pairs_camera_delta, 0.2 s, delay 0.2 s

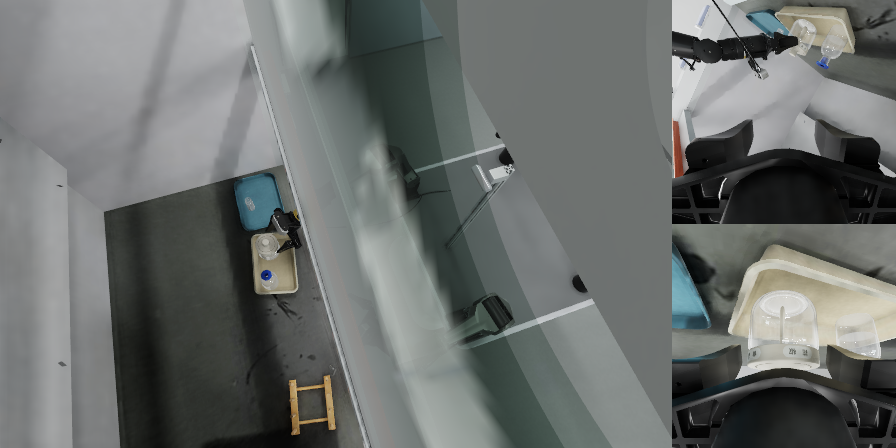R -216 56 1328, -68 60 41, 50 80 -34, 84. L 29 237 1070, -74 -52 44, -51 85 15, 66. Camera 1325, 0 -39 -92

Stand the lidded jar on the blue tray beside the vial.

R: position x=-27 y=+22 z=+14 rotation rx=-0.3 ry=-0.4 rz=+0.2 grip=+1 | L: position x=+0 y=+0 z=+0 rotation rx=+0.1 ry=+0.0 rz=+0.0 grip=-1
